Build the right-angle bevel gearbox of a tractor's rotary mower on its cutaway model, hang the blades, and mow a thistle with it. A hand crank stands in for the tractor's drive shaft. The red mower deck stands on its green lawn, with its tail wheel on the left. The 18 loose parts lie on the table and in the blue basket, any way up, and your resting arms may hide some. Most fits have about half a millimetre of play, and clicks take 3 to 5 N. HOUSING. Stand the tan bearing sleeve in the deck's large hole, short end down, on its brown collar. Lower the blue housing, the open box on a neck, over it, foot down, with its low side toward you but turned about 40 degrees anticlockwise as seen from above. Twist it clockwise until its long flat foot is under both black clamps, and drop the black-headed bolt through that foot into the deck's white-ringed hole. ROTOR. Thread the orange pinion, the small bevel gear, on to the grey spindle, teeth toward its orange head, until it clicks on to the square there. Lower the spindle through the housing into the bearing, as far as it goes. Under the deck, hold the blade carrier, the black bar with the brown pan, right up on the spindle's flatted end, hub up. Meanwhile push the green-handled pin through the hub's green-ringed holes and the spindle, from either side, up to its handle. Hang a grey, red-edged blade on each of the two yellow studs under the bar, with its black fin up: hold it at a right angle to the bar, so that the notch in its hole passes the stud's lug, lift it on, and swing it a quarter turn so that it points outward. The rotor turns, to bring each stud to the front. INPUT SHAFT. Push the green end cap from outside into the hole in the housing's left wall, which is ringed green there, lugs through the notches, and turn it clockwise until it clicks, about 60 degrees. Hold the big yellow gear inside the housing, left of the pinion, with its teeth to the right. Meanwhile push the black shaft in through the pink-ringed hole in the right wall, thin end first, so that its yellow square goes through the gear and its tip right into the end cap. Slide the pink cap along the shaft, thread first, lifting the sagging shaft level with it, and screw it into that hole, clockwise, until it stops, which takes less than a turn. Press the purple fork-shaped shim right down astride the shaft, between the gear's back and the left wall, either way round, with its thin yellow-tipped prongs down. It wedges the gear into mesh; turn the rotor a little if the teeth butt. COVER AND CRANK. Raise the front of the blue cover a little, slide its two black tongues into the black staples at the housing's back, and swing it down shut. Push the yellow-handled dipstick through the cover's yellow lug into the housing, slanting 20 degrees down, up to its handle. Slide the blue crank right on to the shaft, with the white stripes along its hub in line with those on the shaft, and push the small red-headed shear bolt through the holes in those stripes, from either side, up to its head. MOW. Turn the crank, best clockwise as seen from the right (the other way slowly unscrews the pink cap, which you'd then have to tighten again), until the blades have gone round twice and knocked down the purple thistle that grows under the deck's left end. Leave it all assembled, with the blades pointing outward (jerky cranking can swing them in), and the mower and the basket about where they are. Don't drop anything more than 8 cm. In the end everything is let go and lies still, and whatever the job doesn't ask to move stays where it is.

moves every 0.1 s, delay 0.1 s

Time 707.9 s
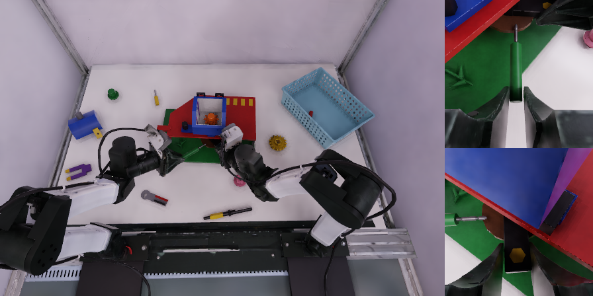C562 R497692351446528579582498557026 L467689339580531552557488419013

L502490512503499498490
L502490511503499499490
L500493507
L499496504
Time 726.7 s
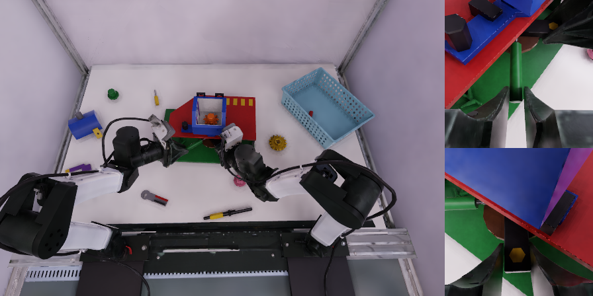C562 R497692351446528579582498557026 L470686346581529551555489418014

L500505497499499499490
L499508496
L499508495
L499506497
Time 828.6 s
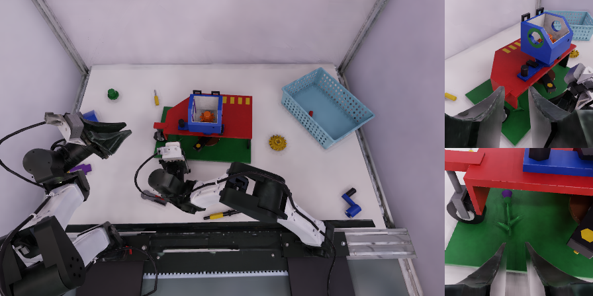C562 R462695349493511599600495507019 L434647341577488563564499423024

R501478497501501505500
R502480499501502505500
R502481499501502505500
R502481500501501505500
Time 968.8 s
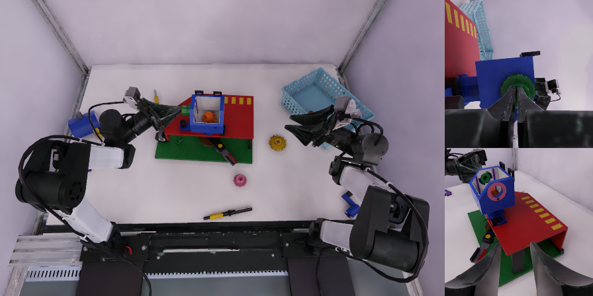C562 R547646348413487548548499588032 L467658366575491565496400491000

L545503452499526502500
L544503452500526502500
L541503453500525502500
L539503454499525502500
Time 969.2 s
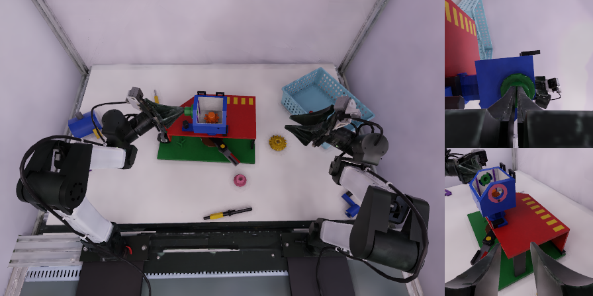C562 R547646348413487548548499588032 L469658365576491564496400491000

L538503454499525501500
L538503455499525501500
L538503454499525501500
L538503455499525502500
L538503455499525501500
L538503455499525501500
L529502466499519501500
L519502477500512501500
L511501487500507501500
L504501495500503500500
L502501498500501500500
L495499496501502500515
L489498494502503501515
L488498493503503501514
L487499493502503500500
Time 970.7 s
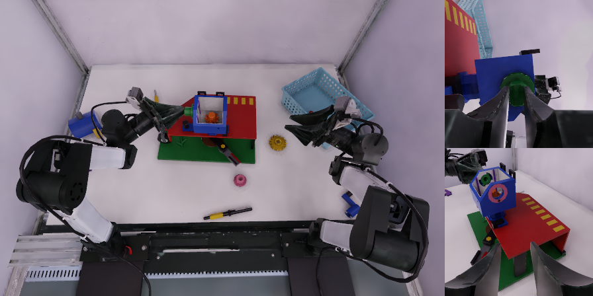C562 R547646348413487548548499588032 L468658365578491562496400491015

L485499495
L484499496501500500500
L484500497
L485501496499499499500
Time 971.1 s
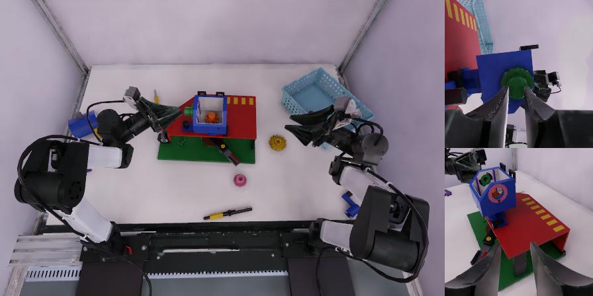C562 R547646348413487548548499588032 L465658364579491561496401490015

L485501496
L485501496
L487501496
L490500496
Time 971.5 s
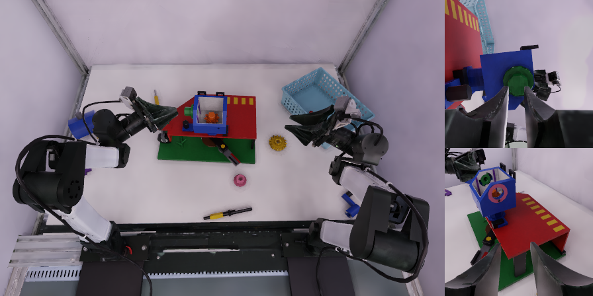C562 R547646348413487548548499588032 L462658364579492561497401490015

L493500495
L494500495
L494500496
L494500496
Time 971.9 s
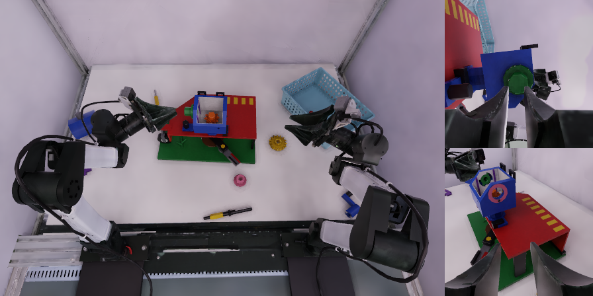C562 R547646348413487548548499588032 L462658364579492561497400491015

L495499497
L497497498
L498496499
L499496500
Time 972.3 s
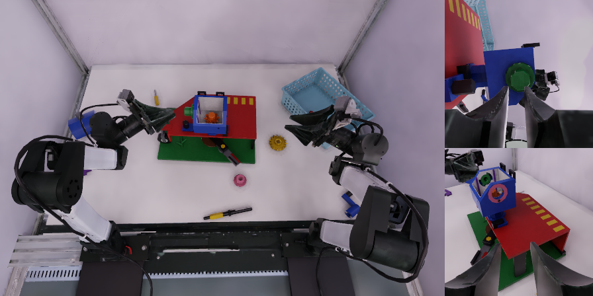C562 R547646348413487548548499588032 L461659363578492562495400492015

L500497500
L500497500
L500498499
L500498500
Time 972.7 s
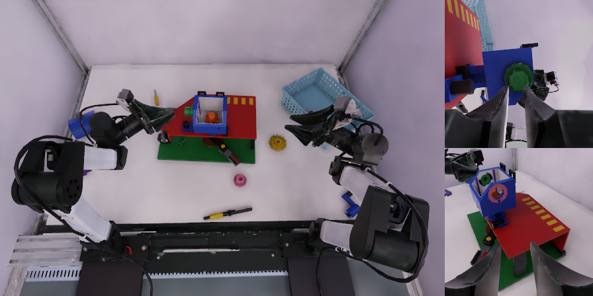C562 R547646348413487548548499588032 L461658363578491562495400491015

hold
hold
hold
hold
R502500515495502500540
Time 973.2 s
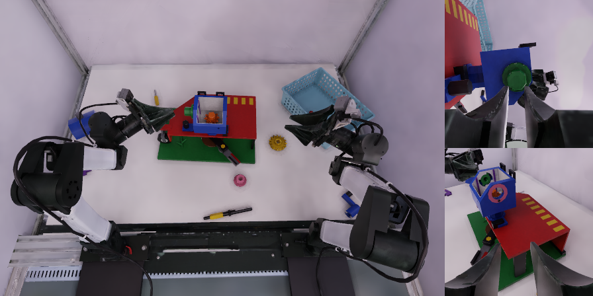C562 R547646348413487548548499588032 L461658363578491562495401491015

R505500530491503500540
R509499544484505499540
R512500551479506498515
R508506537480505498510
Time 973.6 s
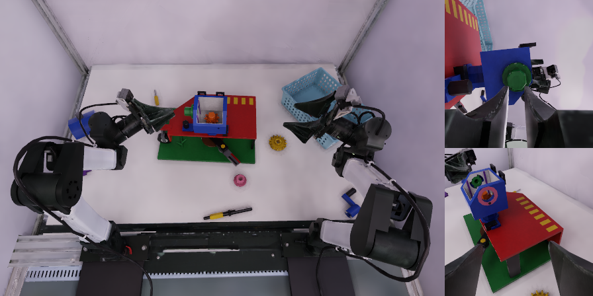C562 R549644357414492551551506586082 L461658363578491562495401491015

R506514528476504498500
R502520520473502497500
R500519519472502497500
R498519517471503496500
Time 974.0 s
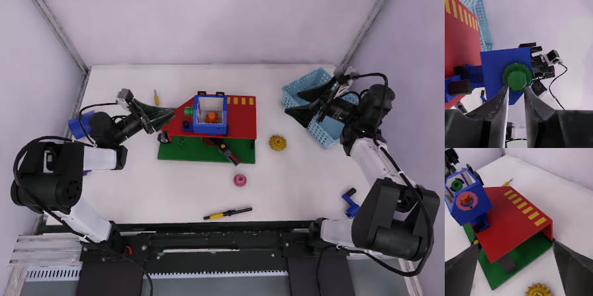C562 R552645367417506555555522581084 L461658363578491562495401491015

R496526510470504496500
R495529508469505496500
R494530506470505494500
R494530505472505493500
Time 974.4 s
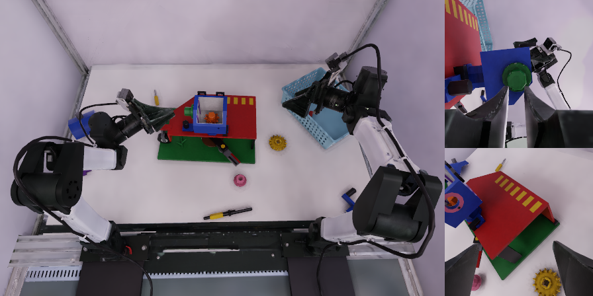C562 R551652372421525556561542568084 L461658363578491562495401491015

R494530503473505492500
R495531502474506491500
R495532500475506489500
R495532500476506488500
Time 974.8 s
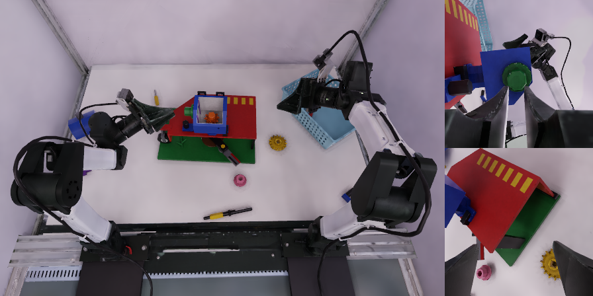C562 R550661373427546551569552551084 L461658363578491562495401491015

R495532498477505487500
R497532498477506486500
R498532497477506485500
R498532496478507484500
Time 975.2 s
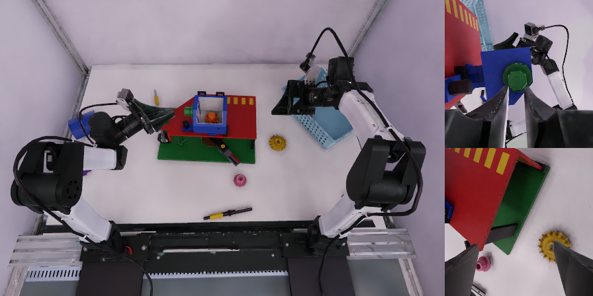C562 R549672373438567542579551535084 L461658363578491562495400491015

R499531494479506483500
R500530492479506483500
R502528491480506482500
R503527490481506481500
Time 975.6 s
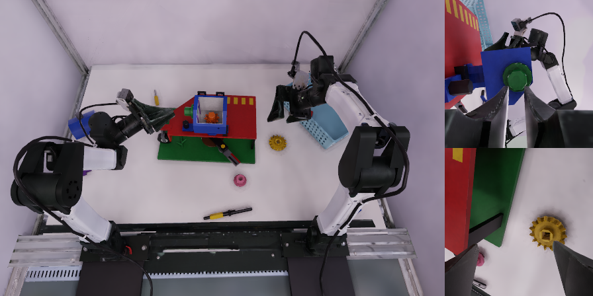C562 R549683372454584529588542521084 L461658363578491562495400491015

R504525488481505479500
R504521487483504479500
R504514490487503484500
R505511489489502485500
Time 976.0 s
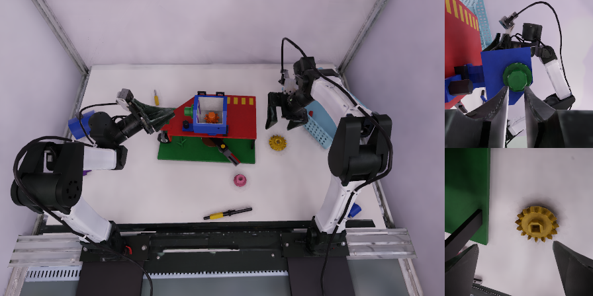C562 R550691369473595516596525513084 L461658363578491562495400491015

R506508490490502486500
R504507492491501487500
R501506493493501490500
R502505492493500490500
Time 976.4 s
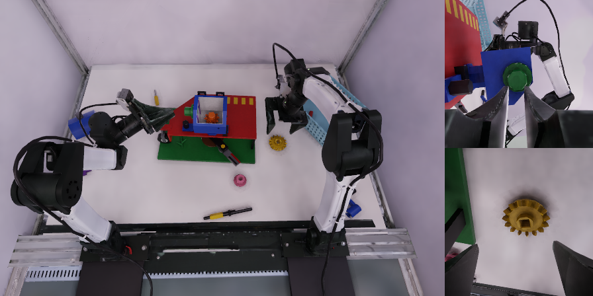C562 R551694366485599508598514511084 L461658363578491562495400491015

R502504493493500489500
R502504494493500488500
R502505493492500488500
R501503492494500491500
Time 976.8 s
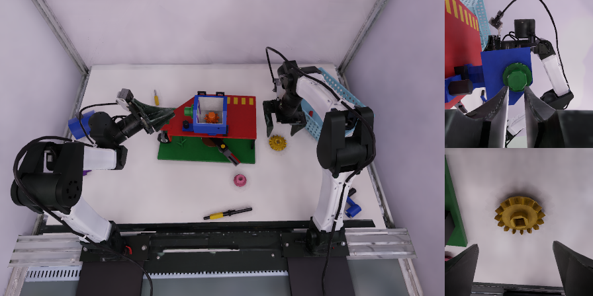C562 R553696365496600503599504511084 L461658363578491562495401491015

R501500494496500494500
R500497496498500497500
R499497498
R498497498
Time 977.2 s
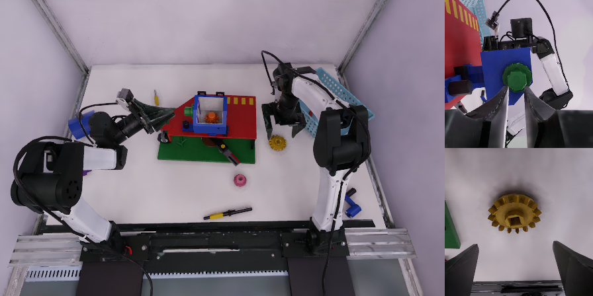C562 R554696364501600500599499510084 L461658363578491562495401491015

R497497499
R497497499
R497498500
hold
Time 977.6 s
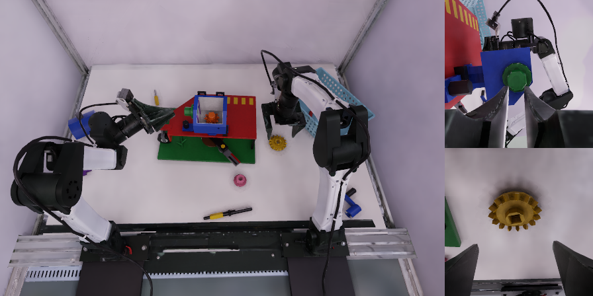C562 R553695364501600500599499511084 L461658363578491562495401491015

hold
hold
hold
hold
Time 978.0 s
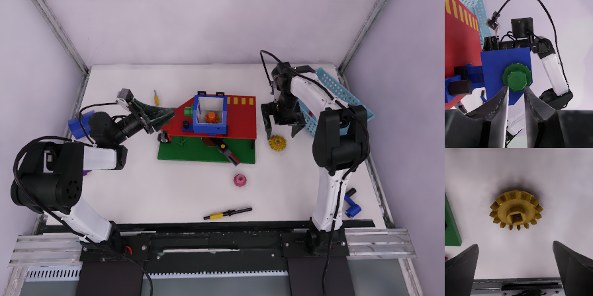C562 R553696364501600499599499511084 L461658363578491562495401491015

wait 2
R501510501500500501500
R503518501
R503524502499499502500
R503528500
R502527498
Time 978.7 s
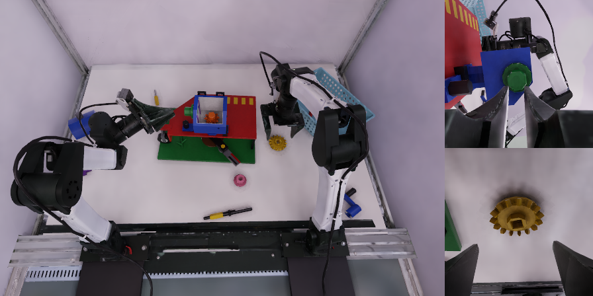C562 R553699365501600500599499511084 L461658363578491562495401491015

R502523498
R503519498500500501500
R502516499
R502517498
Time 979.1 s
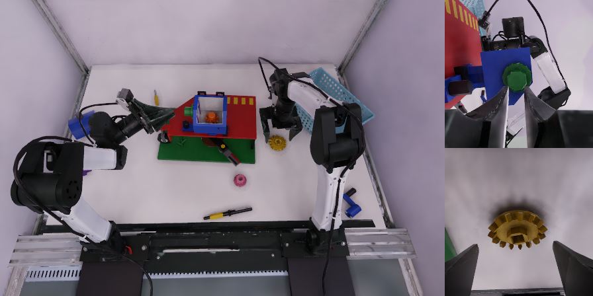C562 R553704365501600499599499511084 L461658363578491562495401491015

R502517497
R502517497
R502514496
R502511496
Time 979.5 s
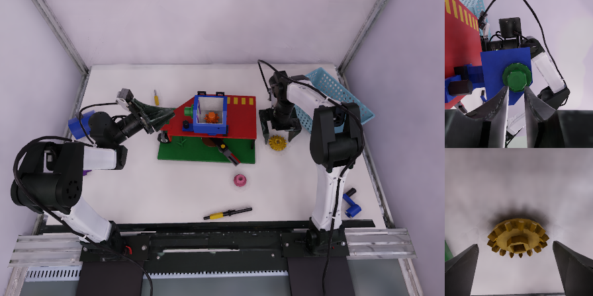C562 R553706365501600500599499511084 L461658363578491562495401491015

R502509496
R502508495
R502508495
R502508495
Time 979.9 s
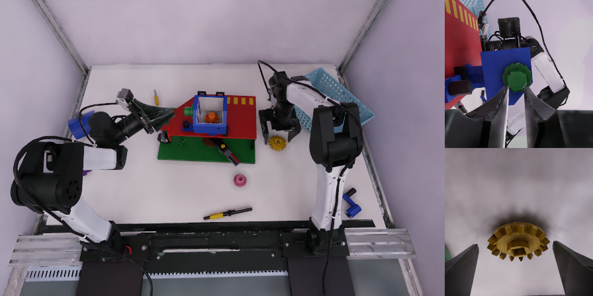C562 R553707365501600500599499511084 L461658363578491562495401491015

R502506495
R502503498
R500501500
hold
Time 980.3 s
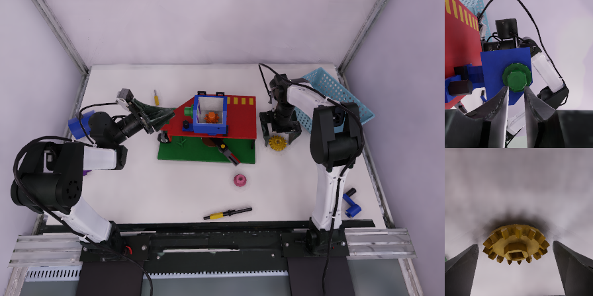C562 R553709364501600499600500510084 L461658363578491562495401491015

hold
hold
hold
R500500499499500500460
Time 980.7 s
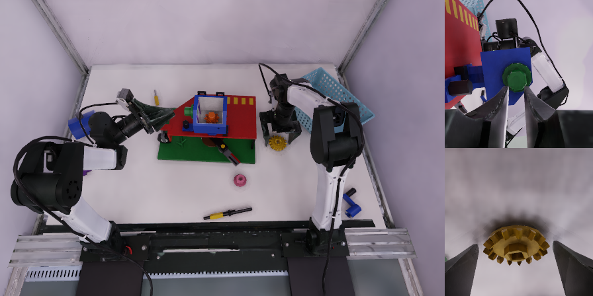C562 R553709364500600499599500510084 L461658363578491562495401491015

R500500499499500500460
R500500499499500500460
R500500499499500499460
R500500499499500499460
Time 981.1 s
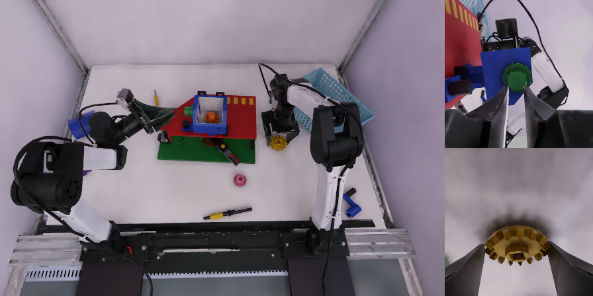C562 R553709364500600499599500511069 L461658363578491562495401491015

R501499499500501499460
R501500499
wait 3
R501485501 L500498499501501507514
R501470502501500500490 L499497498503502514514
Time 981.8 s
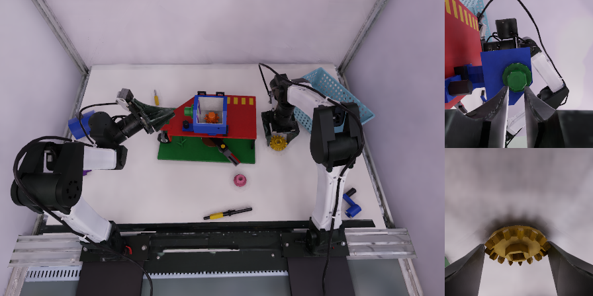C562 R553709364500600499599500511069 L461658363578491562496400491018

R501468504 L498496498503502514511
R499458504503505502490 L497490488505504516500
R498451502504509503490 L496493479503506517500
R497446501505511504490 L497498475501507518500
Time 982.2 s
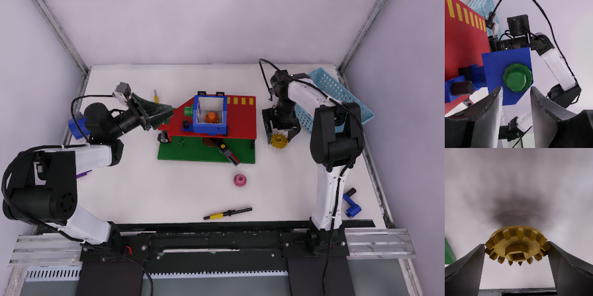C562 R553703364501600496600500509069 L460656363580500560510401487029

R496438499506515507490 L501495470502507519500
R493433497508518509490 L506495467503507520500
R493439497507517509490 L508499469501507517500
R492438494507518510490 L514497470504505518500
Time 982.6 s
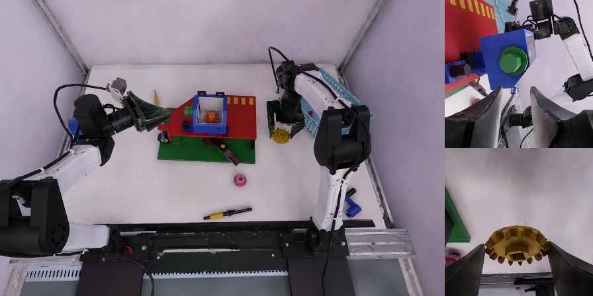C562 R553690362496600498600504495069 L459651356582511557526405481029

R490439492506518510490 L521497472506504519500
R491449493506515509490 L519499477505502516500
R488445493507516510490 L519494483509499516500
R485443493508518511490 L519491490512496516500
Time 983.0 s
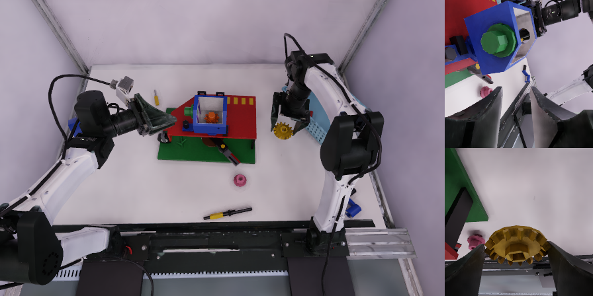C562 R551680360489599500597510480069 L465648349582519554538411474029

R487450495508515510490 L517494494510496513500
R481444497510517511490 L521485496513494513500
R476440498512519512490 L521480500516490512500
R467436501514521514490 L528469501520487511500
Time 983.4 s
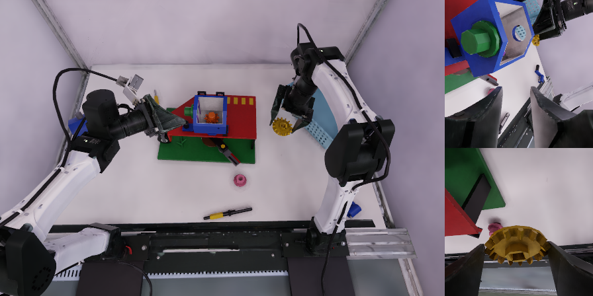C562 R548669358483598505592518465069 L473646347578524557550420466029

R461433503516522516490 L532460500523486508500
R451434506518520518490 L528450500525482505500
R446437510519519519490 L524444500525479502500
R445441514519517519490 L519438496525478498500
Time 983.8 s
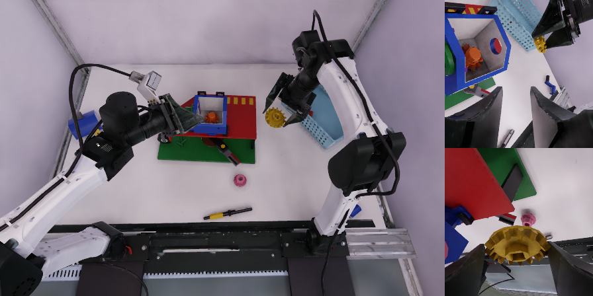C562 R537656358474595518581531451069 L486637344572520566559433456029

R446441518520516520490 L514432493524478495500
R450440517519514520490 L508437499520479492500
R454438514519513520490 L506443505517481491500
R458436509517512520490 L504458516512485493500
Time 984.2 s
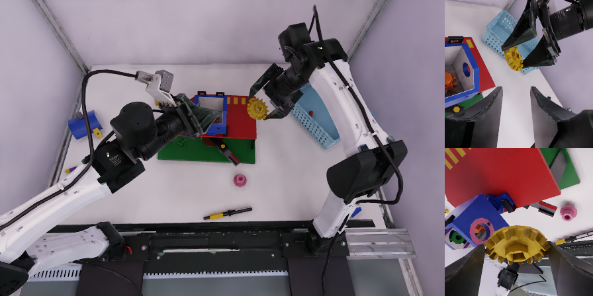C562 R523648360466589529569545444069 L494622340563504577564440451029

R461435504516511519490 L506474523507489495500
R466435500515511518490 L505487519504493497500
R472438497513510516490 L503493511502496498500
R480447498512508513490 L499491503503497497500
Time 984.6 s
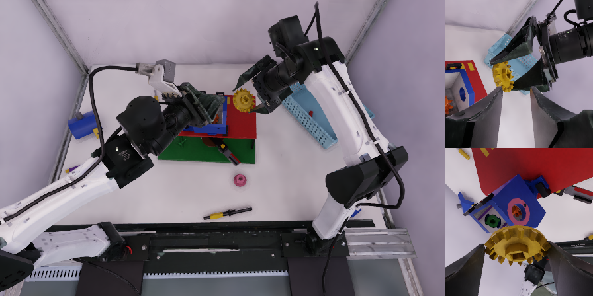C562 R513638359459584537558555440069 L497619346558501582566441454029

R486451497511508511490 L498487501503498496500
R490456496509507509490 L498487500503498496500
R492457494509507508490 L498488500503498497500
R493459494509505507490 L499489500503499497500
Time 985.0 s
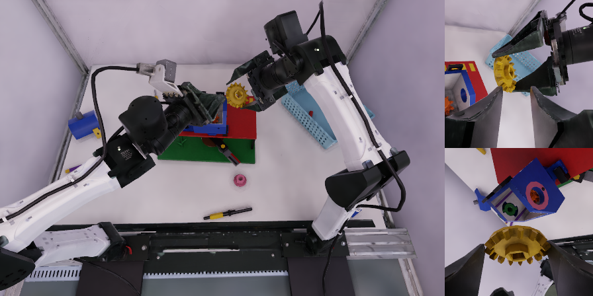C562 R510632358457581541551559437069 L496618346557500582566441454029

R495464493508505506490 L499491500502499498500
R496466493507504506490 L499494499
R496466493508504506490 L499496499
R496466493508504506490
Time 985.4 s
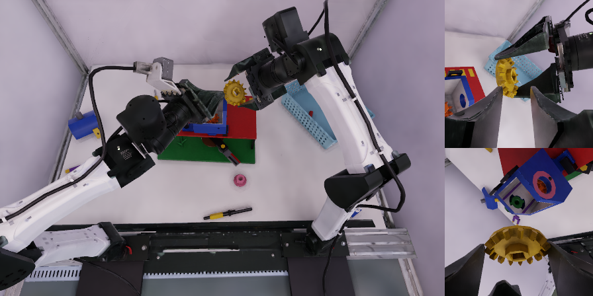C562 R508629357457580542547559434069 L496616347555497583566441454029

R496467493508504505490
R497468494508503505490
R498470496509502505490
R499474498508501504490
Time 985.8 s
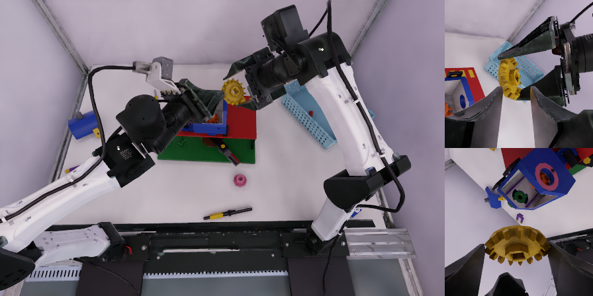C562 R507627355458580543544559433069 L496615347555497583566441454029

R500476498508500504490
R500476498509500504490
R499476499509500504490
R499477499509500504490
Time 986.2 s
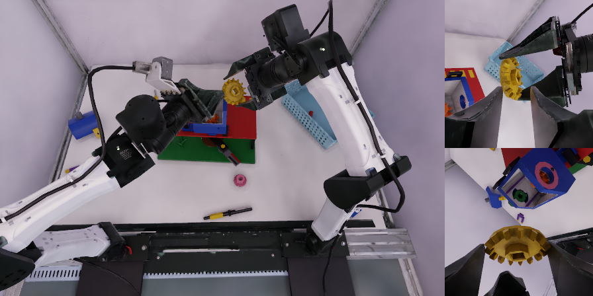C562 R508626355457580543544560433069 L496615347555496583566441454029

R498480500508500504490 L500502499
R498486502506500503490 L500503500
R498493503503500501490 L500503500
R498500504 L500503500
